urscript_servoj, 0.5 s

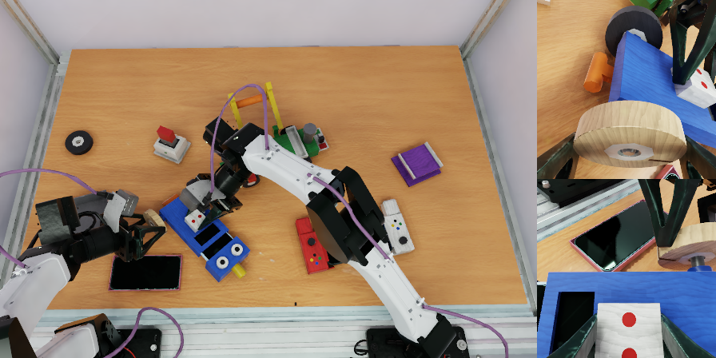R joints 44 146 122 -62 -59 -90, 254 145 65, -58 64 -51, 71 70 6, 36. L joints 15 71 21 -16 50 28, 241 241 65, 47 -67 -58, -53 -73 42, 63. Camera 0 -3 863, 40 -1 -92, -1 -100 1
servoj([0.7604, 2.5522, 2.1324, -1.0809, -1.0377, -1.5649]) # right
rq_move(156) # right
servoj([0.2661, 1.2351, 0.3704, -0.2714, 0.8778, 0.4889]) # left
rq_move(80) # left

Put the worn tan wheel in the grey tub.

servoj([0.7467, 2.5647, 2.1297, -1.0819, -0.9815, -1.5411]) # right
rq_move(198) # right
servoj([0.3344, 1.2090, 0.3763, -0.4092, 0.8782, 0.5963]) # left
rq_move(119) # left
